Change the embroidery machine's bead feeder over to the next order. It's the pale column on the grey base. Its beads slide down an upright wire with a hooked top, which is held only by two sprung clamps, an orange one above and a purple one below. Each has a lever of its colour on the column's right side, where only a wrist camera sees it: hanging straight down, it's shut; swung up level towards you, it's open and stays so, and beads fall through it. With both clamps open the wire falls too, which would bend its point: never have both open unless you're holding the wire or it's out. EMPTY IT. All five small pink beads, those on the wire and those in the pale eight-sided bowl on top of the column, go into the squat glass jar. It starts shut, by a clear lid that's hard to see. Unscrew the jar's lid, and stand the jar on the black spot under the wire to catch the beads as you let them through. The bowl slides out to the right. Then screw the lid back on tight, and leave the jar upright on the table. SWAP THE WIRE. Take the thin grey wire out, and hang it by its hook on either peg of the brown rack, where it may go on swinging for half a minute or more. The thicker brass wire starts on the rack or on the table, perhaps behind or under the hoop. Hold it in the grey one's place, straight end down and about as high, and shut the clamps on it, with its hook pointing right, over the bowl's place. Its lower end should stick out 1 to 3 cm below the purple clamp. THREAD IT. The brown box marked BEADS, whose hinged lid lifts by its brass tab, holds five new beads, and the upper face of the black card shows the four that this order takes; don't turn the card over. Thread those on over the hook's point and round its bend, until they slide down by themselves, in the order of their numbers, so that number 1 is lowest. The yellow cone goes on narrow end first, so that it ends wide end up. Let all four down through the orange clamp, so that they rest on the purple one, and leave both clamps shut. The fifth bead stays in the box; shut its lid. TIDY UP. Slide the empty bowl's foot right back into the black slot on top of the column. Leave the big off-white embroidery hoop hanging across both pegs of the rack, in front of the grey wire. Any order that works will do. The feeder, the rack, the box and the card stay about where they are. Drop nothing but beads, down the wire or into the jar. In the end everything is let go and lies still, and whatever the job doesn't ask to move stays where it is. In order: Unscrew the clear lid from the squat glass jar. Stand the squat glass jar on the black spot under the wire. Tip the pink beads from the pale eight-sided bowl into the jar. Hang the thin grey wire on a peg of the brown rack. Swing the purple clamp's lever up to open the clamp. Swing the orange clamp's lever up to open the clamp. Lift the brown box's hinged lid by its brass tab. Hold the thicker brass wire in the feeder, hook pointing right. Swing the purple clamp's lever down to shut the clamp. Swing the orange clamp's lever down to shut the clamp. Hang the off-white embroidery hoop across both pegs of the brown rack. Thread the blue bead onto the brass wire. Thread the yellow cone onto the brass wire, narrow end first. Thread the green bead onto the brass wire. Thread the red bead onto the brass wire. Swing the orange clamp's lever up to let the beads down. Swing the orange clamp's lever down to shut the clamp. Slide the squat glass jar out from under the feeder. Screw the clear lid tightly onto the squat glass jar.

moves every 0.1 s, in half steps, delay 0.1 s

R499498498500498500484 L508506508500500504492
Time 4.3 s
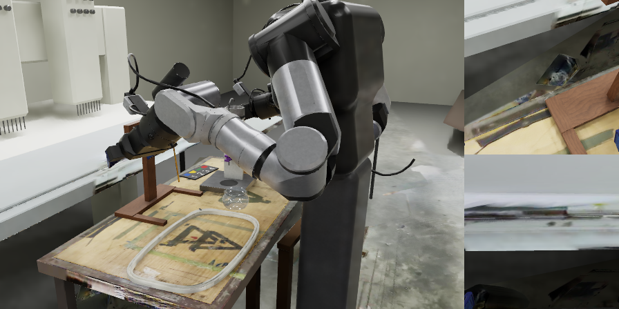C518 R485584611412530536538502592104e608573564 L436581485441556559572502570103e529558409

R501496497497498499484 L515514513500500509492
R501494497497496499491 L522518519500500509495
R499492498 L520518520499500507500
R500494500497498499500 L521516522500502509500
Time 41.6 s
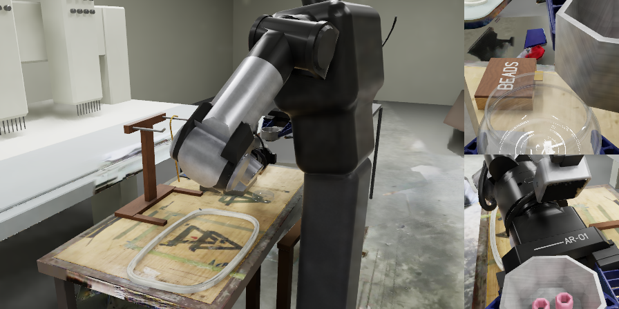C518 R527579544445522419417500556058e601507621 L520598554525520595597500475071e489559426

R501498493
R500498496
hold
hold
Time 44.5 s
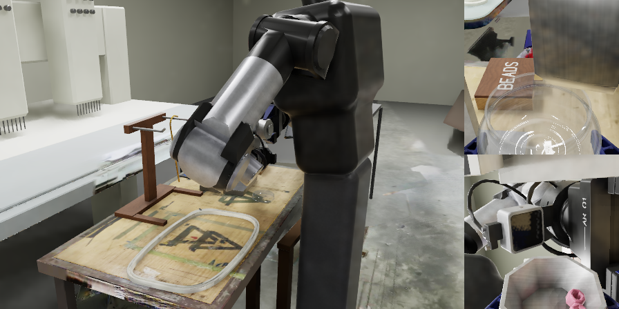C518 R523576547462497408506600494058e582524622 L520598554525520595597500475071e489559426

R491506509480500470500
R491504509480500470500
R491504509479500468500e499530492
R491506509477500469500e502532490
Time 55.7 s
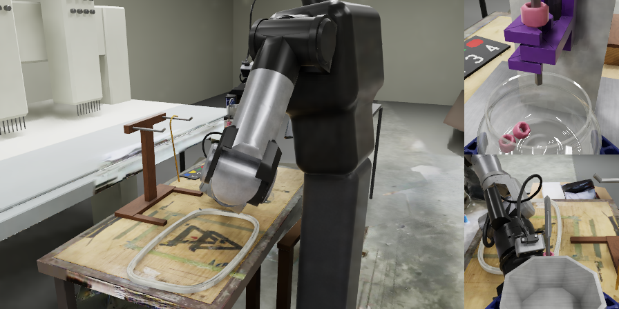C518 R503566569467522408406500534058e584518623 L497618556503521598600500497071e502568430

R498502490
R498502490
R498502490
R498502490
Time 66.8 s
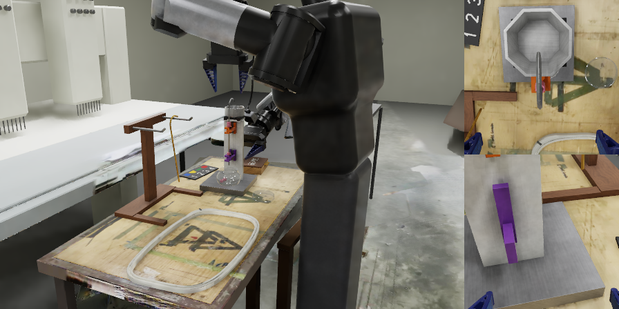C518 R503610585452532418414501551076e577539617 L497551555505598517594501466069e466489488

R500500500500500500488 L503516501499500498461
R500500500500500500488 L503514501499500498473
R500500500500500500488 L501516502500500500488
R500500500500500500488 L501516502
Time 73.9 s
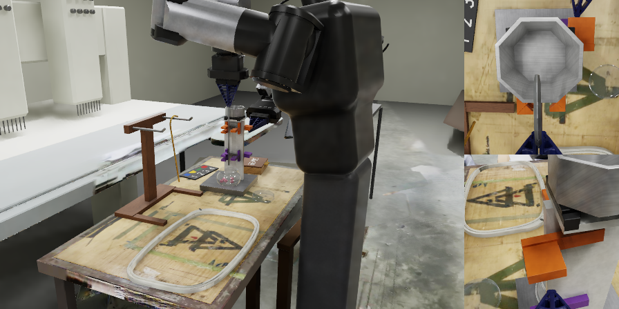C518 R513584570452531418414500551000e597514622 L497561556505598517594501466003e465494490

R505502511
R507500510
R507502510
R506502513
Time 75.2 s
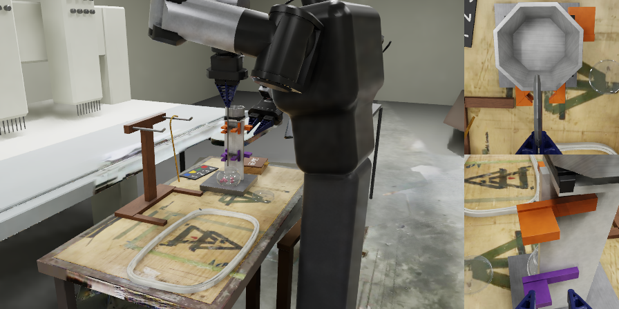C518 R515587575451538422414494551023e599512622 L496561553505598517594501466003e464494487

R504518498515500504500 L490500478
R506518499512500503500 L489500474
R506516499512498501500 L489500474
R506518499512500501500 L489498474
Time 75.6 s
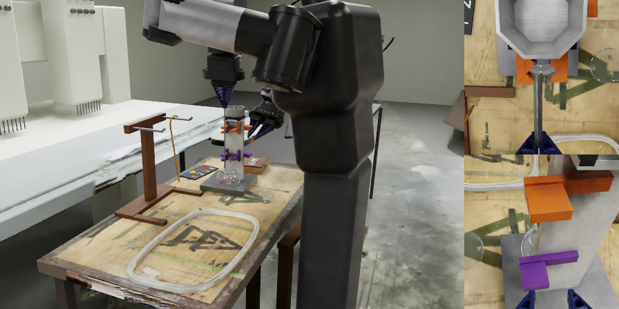C518 R516591576450545426414485549023e600511621 L494561548505598517594501466003e462494482

R504516498512500503500 L489498474
R505516498510498502500 L489500476
R505514498510500502500 L489502476
R507516497510500502500 L487502475
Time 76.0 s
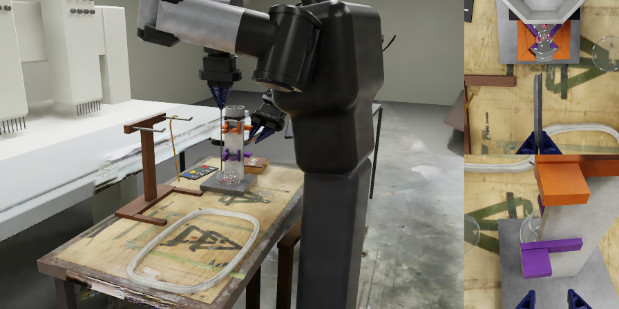C518 R516594576449550430415480548023e601510621 L492561543505598517594501466003e460494477

R510516493508500503500 L487502475
R509516496508500503500 L487502475
R507516497507500501500 L487502475
R505516498510500502500 L487502475
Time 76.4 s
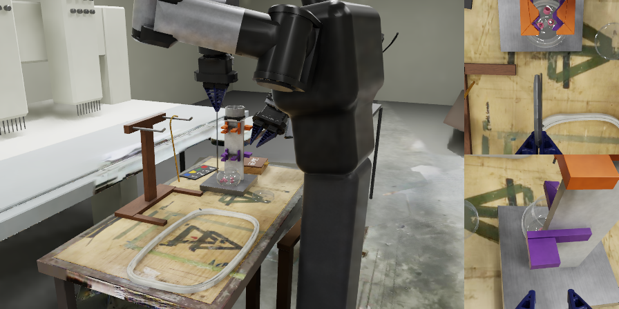C518 R517598576448553434415475547023e602509621 L489561538505598517594501466003e459494471

R506516495510500502500 L487502475e494512472
R508514494507500501500 L488502479e495512478
R508514494507500501500 L488502479
R509516496508500503500 L487500475501500502497
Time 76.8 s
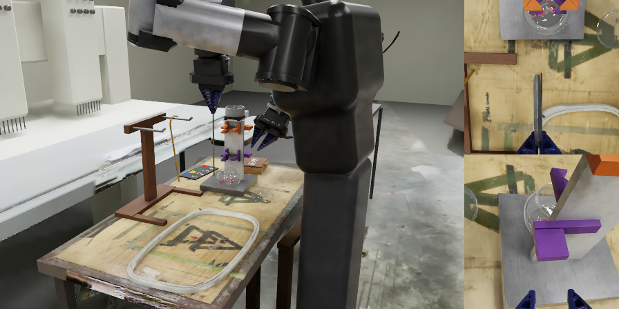C518 R518601575446557437416471545023e603509621 L486562533506598517594500466003e458496465

R509516496508500503500 L488500473
R507516497508500503500 L489500474
R506516495510500502500 L489500474
R506516495510500502500 L487500475503502501497
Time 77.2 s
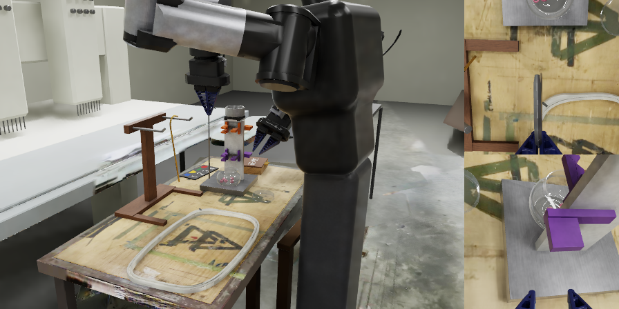C518 R520604575445559441417466544023e604510620 L483562528505598517594501466003e458496459

R508514492508500503500 L487502475
R506514495507500501500 L490502478
R507512497506498504500 L490500478
R508512499507498506500 L489500476
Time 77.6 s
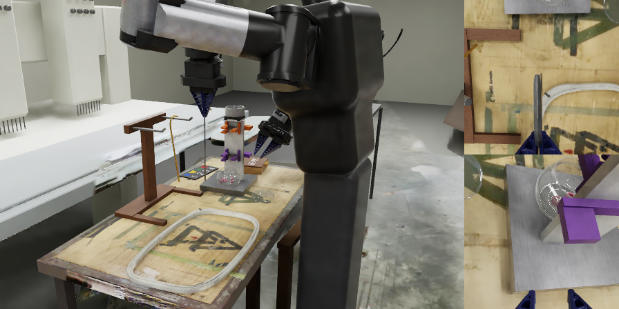C518 R521607575444562445417461541023e605510620 L481562523505598518594502466003e458496452

R511514500506500504500 L489500474
R509512500506500504500 L489500474
R509512500506500504500 L489500474e506508464
R509514500507500506500 L488500473e506508464
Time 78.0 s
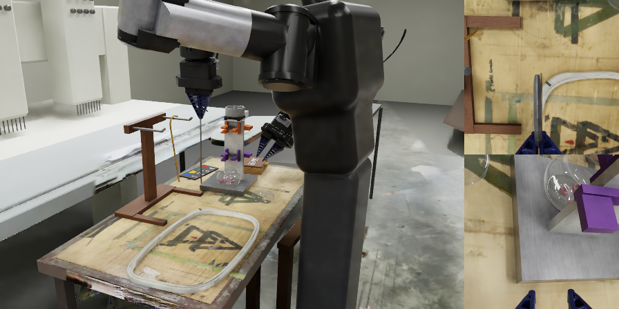C518 R523610576442563448418457538023e607512619 L479562518505598518594502466003e459495446

R508514499507500506500 L488500473502500499497
R508512499506502504500 L490500478
R509506505506500504500 L488500479
R513506510505498506500 L488500477502502499497
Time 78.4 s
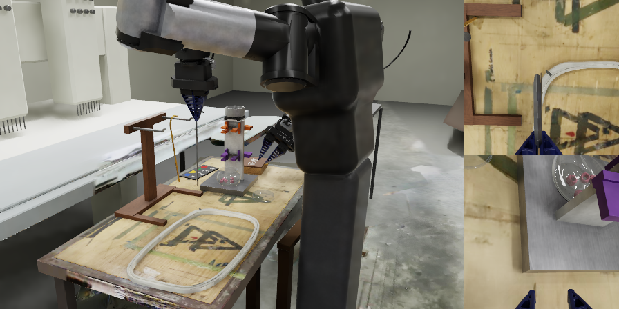C518 R525612576440564452420452536023e610513618 L476562513505598519594502466003e461496439

R513506514505498506500 L487500475504500498497
R513508514504500505500 L486500473
R513506514505500506500 L484500474504500500497
R515508513505500506500 L485500476
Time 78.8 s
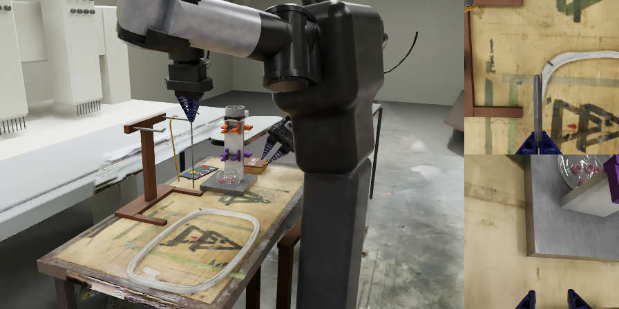C518 R528613579438563454422446532023e614514616 L473562508506598521594502465003e464495432

R514508516505498506500 L486502473502502499497
R510506513503498507500 L488500479
R512504517503500507500 L487500480504500498497
R513502520503500507500 L483500481507500497497
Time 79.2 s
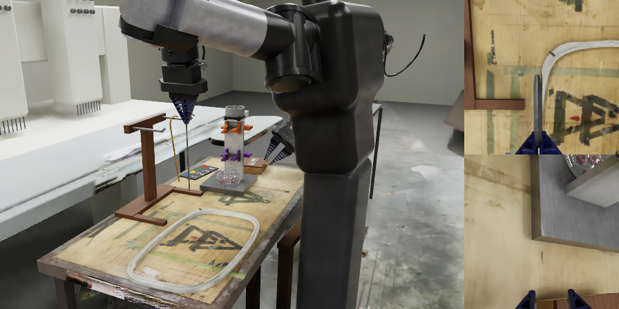C518 R530614582435561455424441529023e618516613 L471562503507597523593502464003e468493425

R514502522503498507500 L479502478507500497497
R514502522503498507500 L479502478505500498497
R513502525503498507500 L479502477505500498497
R513502525503498507500 L479502477505500496497
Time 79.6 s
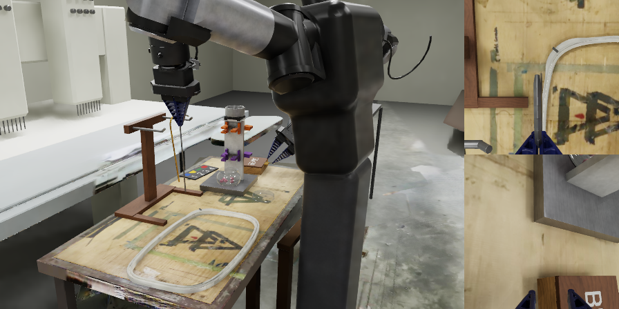C518 R533614587433559455427436526023e621517611 L467563499509596527593502463003e473491419

R513502525503498507500 L481504476505500496497
R512502517 L486504482
R508502514502500504500 L481504491502498499497
R507502510 L473502499504500498497
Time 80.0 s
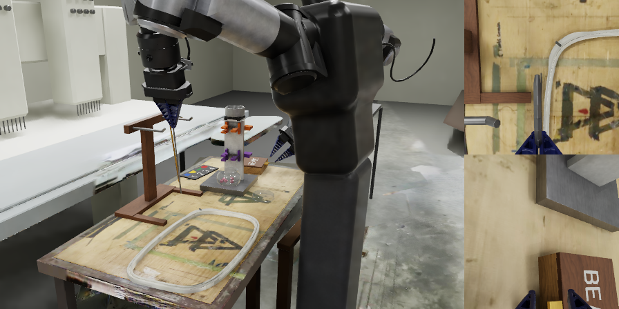C518 R536615591431557455430433524023e623518610 L464563495511595530593501462003e477489415

R508502512502500504500 L470502500
R506500513502498505500 L470504500
R508500512 L471504500501500497497
R507500510502500504500 L475504498
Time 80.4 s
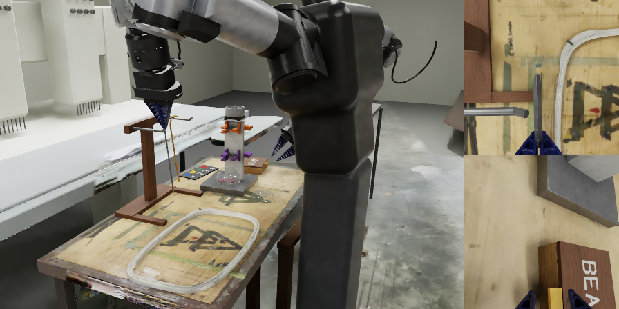C518 R537615593430556455431431522023e624519609 L458563496512594532593501462003e476490416

R502500505 L475502502
L475502507
L474502510
L475500509
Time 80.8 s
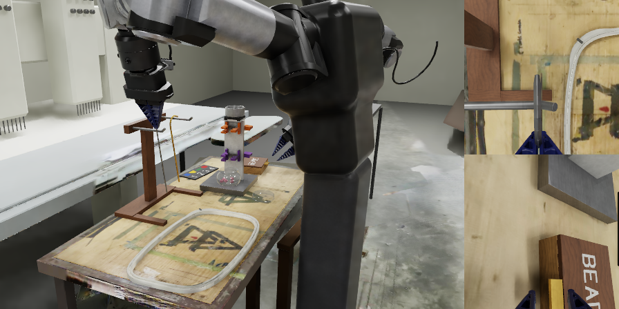C518 R538615594429555456432430521023e625519609 L453564497513594533593500462003e473493418

L479500507
L481500506e488520508
L483502505e488520508
L483500505
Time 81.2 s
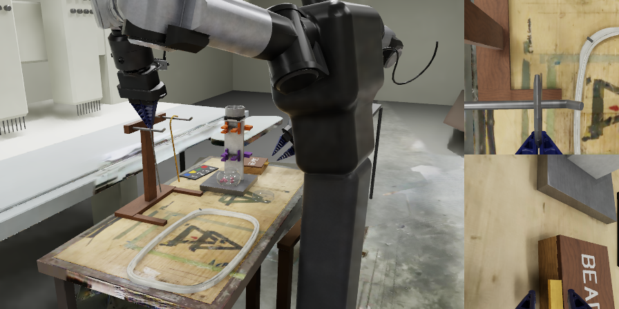C518 R538615594429555456432430522023e625520609 L449564498513594532593500462003e471495421

L486500504
L487500506
L487500506
L488500503
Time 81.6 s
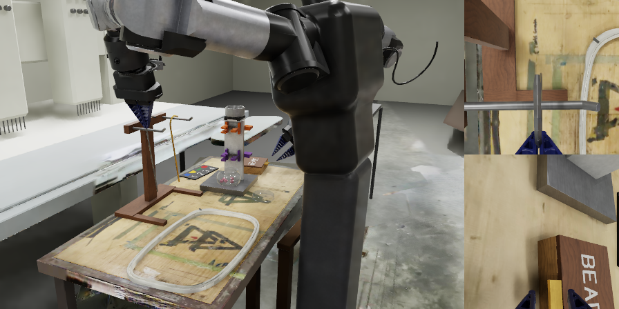C518 R538615594429555456432430522023e625520609 L446564500513594532593500462003e469497422

L490502502
L490502502
L490502502
L488502503
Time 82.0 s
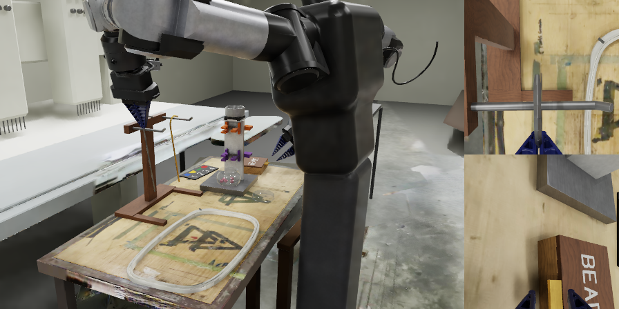C518 R538615594429555456432430522023e625520609 L444564500513594533593500462003e468498423

L490504502
L490502502
L490502502
L490502502
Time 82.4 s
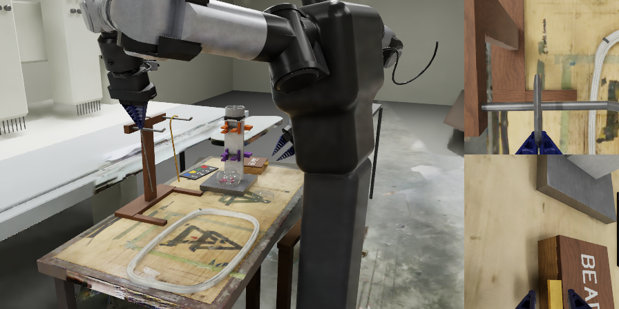C518 R538615594429555456432430522023e625520609 L443565501513594533593500462003e467499425

L490504502
L492502501
L496500500
hold
